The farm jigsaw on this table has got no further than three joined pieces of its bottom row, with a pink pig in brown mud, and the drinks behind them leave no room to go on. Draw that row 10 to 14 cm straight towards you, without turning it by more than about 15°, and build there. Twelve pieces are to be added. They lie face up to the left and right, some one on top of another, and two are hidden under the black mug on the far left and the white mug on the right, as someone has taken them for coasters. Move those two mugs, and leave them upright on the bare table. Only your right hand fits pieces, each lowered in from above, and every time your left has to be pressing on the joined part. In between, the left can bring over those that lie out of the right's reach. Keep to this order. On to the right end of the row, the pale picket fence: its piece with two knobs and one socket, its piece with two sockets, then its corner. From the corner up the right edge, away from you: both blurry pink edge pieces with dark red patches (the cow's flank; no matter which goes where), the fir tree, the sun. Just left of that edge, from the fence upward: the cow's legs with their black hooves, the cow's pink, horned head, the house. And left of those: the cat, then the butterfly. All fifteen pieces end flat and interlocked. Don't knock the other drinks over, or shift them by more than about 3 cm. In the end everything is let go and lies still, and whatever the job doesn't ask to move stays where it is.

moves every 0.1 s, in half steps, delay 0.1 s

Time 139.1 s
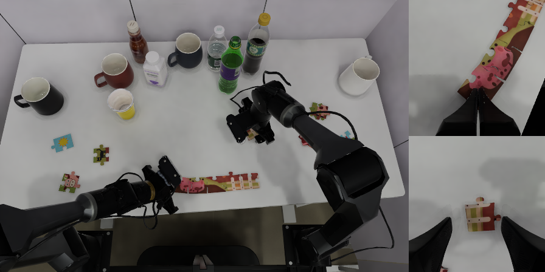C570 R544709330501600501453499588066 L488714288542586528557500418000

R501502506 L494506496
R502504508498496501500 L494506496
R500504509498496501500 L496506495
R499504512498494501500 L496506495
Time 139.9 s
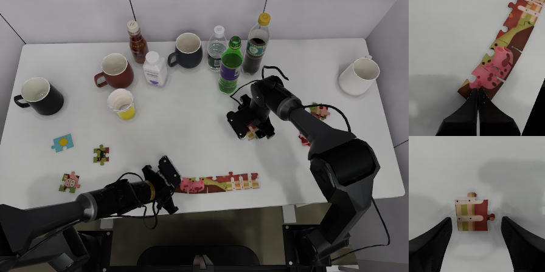C570 R544713334502600499449502586066 L488714288542586528557500418000

R496494500 L494506496
R497494499 L496506495
R497494499 L496506495
R497494499 L494506496
R497494499 L494506496
R497494499 L494506496
R499496498 L494506496
R499496498 L494506496
R499496498 L494506496
L494506496
L494506496
L494506496
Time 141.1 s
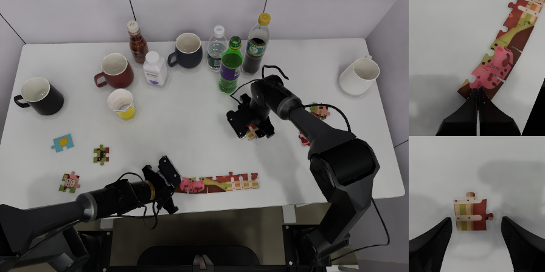C570 R544712334501600499449501586066 L488714288542586528557500418000

L496506495
L496506495
R499506498 L494506496
R499512494 L494506496
R498516492 L494506496
R499516494 L494506496
R498518496 L494506496
R497520499 L494506496
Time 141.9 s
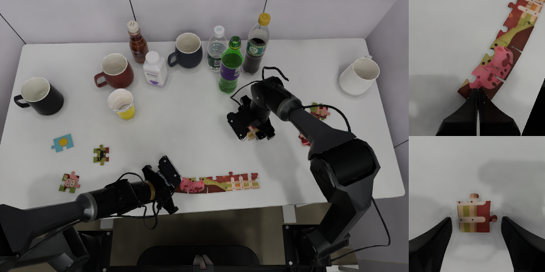C570 R545713333502600498449502586066 L488714288542586528557500418000

R497520499 L496506495
R497518499 L495506494
R498516496 L494506496
R498514496 L494506496
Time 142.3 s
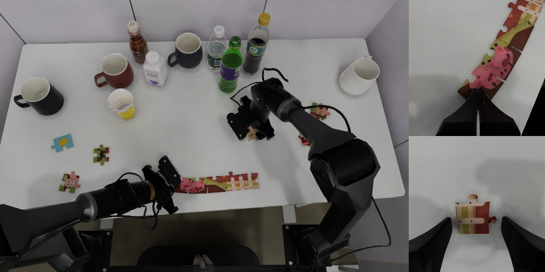C570 R544714333501600500449501586066 L488714288542586528557500418000

R498514496 L494506496
R498514496 L494506496
R499514498 L494506496
R499512498 L494506496
